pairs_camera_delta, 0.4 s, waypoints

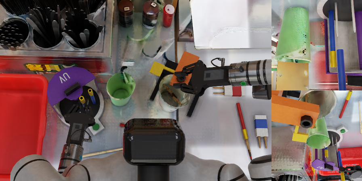R 114 -27 937, -84 7 54, -14 93 -33, 25. L -154 35 1062, 13 -87 47, -99 -12 4, 11. Camera 1220, 0 -33 -95

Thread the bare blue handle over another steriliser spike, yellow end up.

R: position x=+0 y=+0 z=+0 rotation rx=+0.0 ry=+0.0 rz=+0.0 grip=+1 | L: position x=-1 y=-9 z=+17 rotation rx=-0.3 ry=-0.2 rz=-0.9 grip=-11
